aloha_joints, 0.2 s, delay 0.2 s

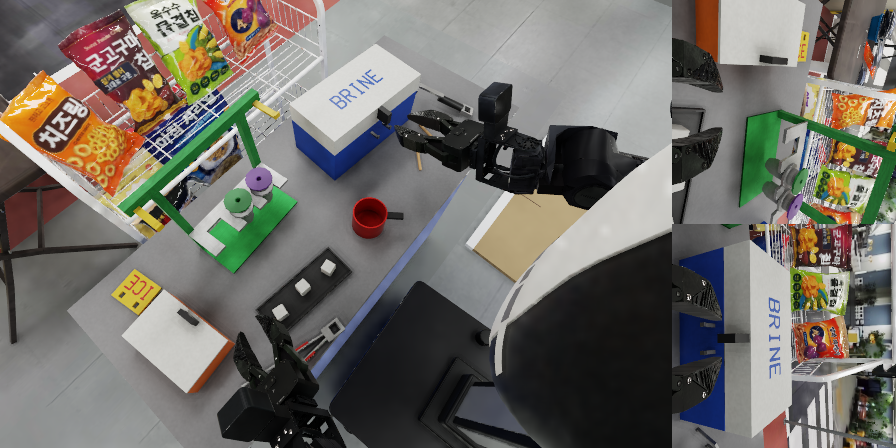R joints 40 -22 4 -137 -24 18 -27, 388 -267 149, 93 -13 -34, -13 -99 0, 40. L joints 38 2 13 -134 19 35 -16, 366 230 88, 85 -24 -47, -11 -96 27, 41. Camera 197 207 704, 26 -33 -91, -79 -62 0
[0.668, 0.030, 0.231, -2.344, 0.337, 0.611, -0.283, 0.44, 0.701, -0.375, 0.065, -2.393, -0.411, 0.312, -0.474, 0.43]

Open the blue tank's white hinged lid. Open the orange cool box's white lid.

[0.568, 0.067, 0.119, -2.135, 0.172, 0.289, -0.023, 0.43, 0.698, -0.395, 0.071, -2.390, -0.425, 0.303, -0.491, 0.42]
